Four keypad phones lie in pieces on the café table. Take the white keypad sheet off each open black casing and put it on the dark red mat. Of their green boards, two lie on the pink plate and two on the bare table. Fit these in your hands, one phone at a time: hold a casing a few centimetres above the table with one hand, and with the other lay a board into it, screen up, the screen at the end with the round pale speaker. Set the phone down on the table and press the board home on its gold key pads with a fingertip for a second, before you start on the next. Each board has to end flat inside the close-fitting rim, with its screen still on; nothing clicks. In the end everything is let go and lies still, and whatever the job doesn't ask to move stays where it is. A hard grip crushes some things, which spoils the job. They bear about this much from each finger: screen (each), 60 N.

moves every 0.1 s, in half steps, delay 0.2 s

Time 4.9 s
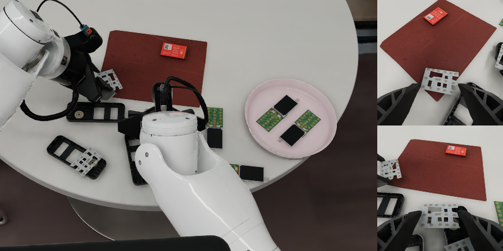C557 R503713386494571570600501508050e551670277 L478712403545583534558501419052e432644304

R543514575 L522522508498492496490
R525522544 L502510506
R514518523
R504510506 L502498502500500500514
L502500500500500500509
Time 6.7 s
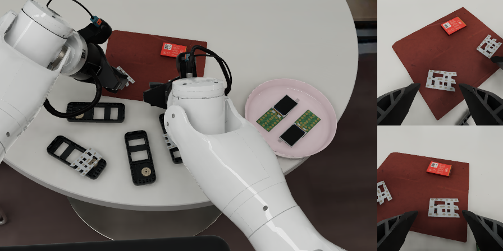C557 R513711399491570570599500512060e558664287 L480710409539582542574499433050e437645305

R501502396500466498500e602478449 L446424502
R503504424498476498500e578472471 L460444503
R504500464500488498500 L480476499
R503500488 L490492501
L496500500
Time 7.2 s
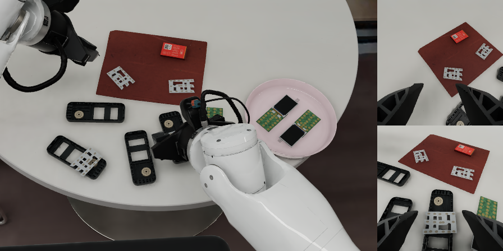C557 R512710376473571566593500538060e579663274 L469693409539582542574499433045e426643303

L496500500
L496500500
L496502500
L496500500
hold
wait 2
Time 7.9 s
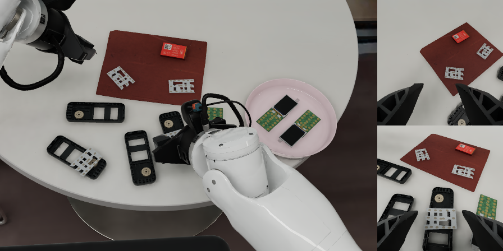C557 R512710375473570565592500539060e580662273 L468692409539582543574500433045e426643303

hold
R500514502
R500528504
R502532502
R500524502
R498514502
R498508500
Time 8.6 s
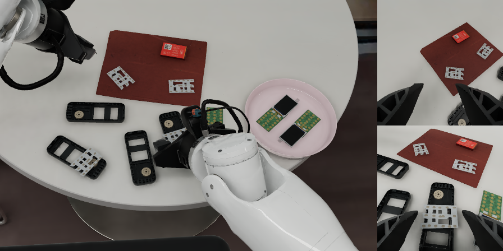C557 R512714375473570566592500539060e580662273 L468692409539582543574500433045e426643303

hold
Re505494510
R498500500498502500483e507492513
R504498504500502498483
R502496504500500500492
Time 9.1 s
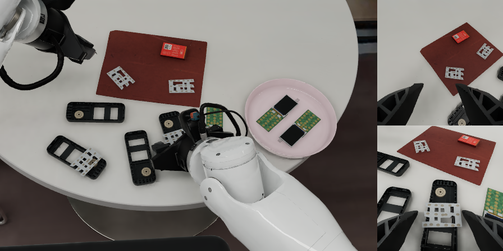C557 R512716375472571565592500539056e580662274 L468692409539582543574500433045e426643303

R502500502500500500494
R502500500500502500494
R500500500500502500494
R500500500500500500504
hold
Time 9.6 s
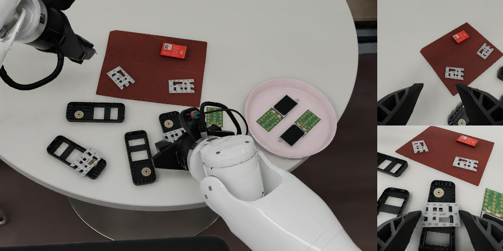C557 R512716375473571566592500538050e581661275 L468692409539582543574500433045e426643303

hold
hold
R498486504 L497514486500512500511
R497472508 L494528474500524502511
R478466551500492500500 L481550455498538502506
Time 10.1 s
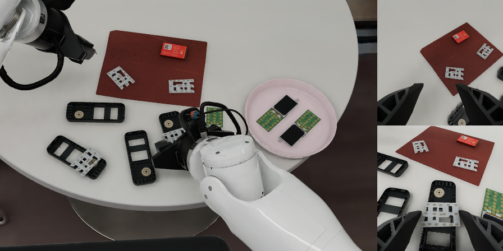C557 R512716375473571565592500538050e581661275 L468692409539582543574500433045e426643303

R462470588500486500500 L478564438498552502500
R454474619504484500500 L471570434498554504500
R449486629502482500500 L474568436498554502500
R456506613502484500500 L481554451498542502500
R463518596502486498500 L488540465498530502500
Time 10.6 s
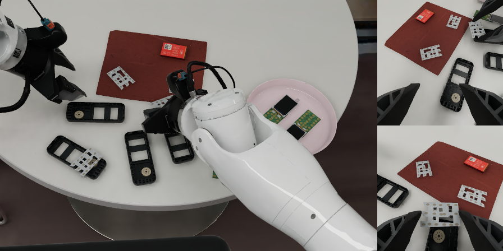C557 R504711393466571561588501548050e574657290 L465705395554582522537500407055e420641302

R480532551500492498500 L501516482500516500500
R492524522 L502504496
R498520502
R496508498
R496500500500500500514
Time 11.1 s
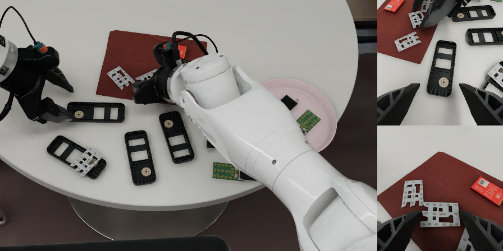C557 R499715409461570560584500555050e562651305 L463711389556582511519500402055e421639304

R496500500500500500510
hold
hold
hold
hold
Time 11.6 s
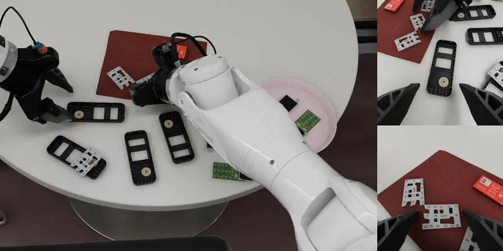C557 R498716408461570559584500555060e562651304 L463712389556582511519500402055e421639304

R497492492
R493482485
R475474458502492502500
R463474433504488504500
R450486408506482506500
R445496394507478509500
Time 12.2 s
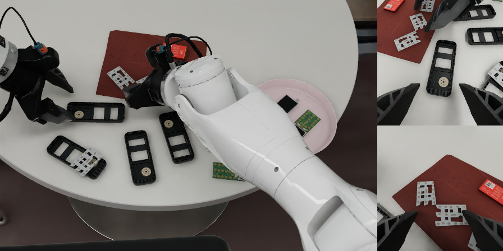C557 R494712403459570559582500557060e565653302 L463712388556582511519500402055e421639304

R444504388508476507500
R444504388508476507500
R441502392507476509500
R445504394506476506500
R456504413504480504500
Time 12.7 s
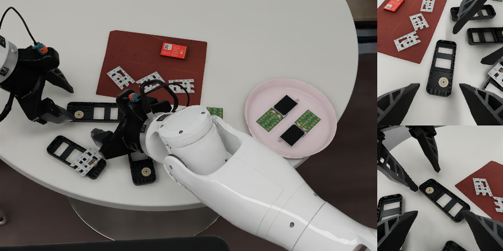C557 R479709377443561555569500572060e574657291 L463712388556582511519500402055e421639304

R467500434504486504500
R484502465502492502500
R497504486
hold
hold
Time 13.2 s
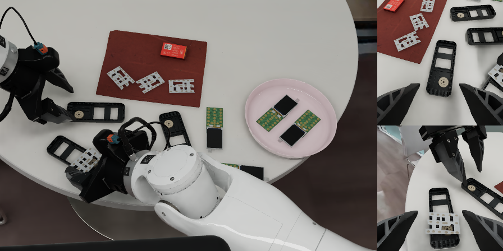C557 R470710361434557549559500581060e577659286 L463712388556582511519500402055e421639304

hold
R502506500500504500500
R504512502500506500500
R502516502
R502518502500504502500
R500522500
R498526498
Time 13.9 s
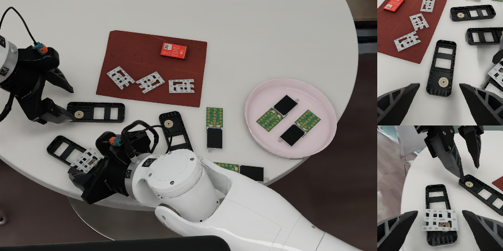C557 R471712362436557551562500579060e576659285 L463712388556582511519500402055e421639304

R498516498
R498508496
R498504498
R498504498
R496500498500500500483
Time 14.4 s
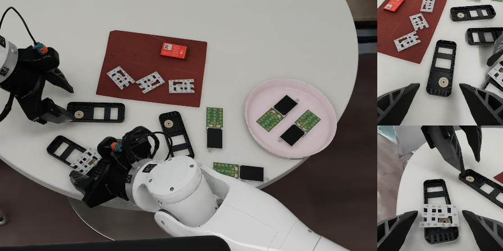C557 R472716362436557551562500578060e575660284 L463712388556582511519500402055e421639304

R496498498500500500483
R498500498500500500492
R498500498500500500494
R498500500500500500494
R498500500500500500494
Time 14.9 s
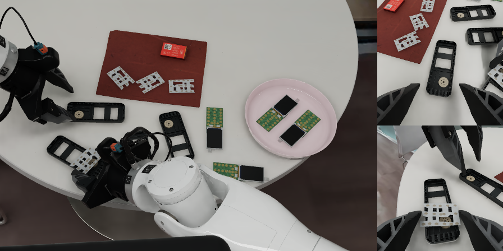C557 R471716362436557551562500578050e575660284 L463712388556582511519500402055e421639304

R500500500500500500504
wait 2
R503490510 L500486500500500500489
R507480521 L500470500500500500489
R516474559500512500500 L496462502500500500494
R526476592500522500500 L494462502
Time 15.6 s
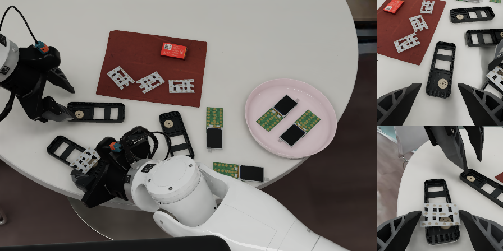C557 R471715362436557551562500578050e574660285 L464710388556582511519500402048e421639304

R528482614500530502500 L496476502
R531490624500534502500 L496490502
R531496626500536500500 L496498500
R531494628500536500500
R527492628502536502500
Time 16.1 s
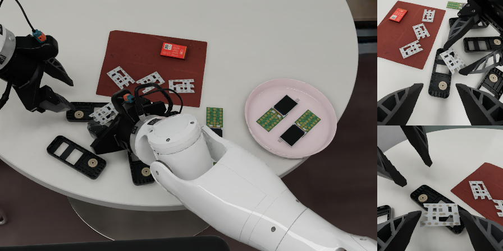C557 R478712384448558563577500564050e568660290 L464704388556582511519500402045e418638304

R529492628502536502500
R522504610500530502500 Le488490501
R519512596500524502500 Le488490501
R510520557500512500500 L494500502
R504518528
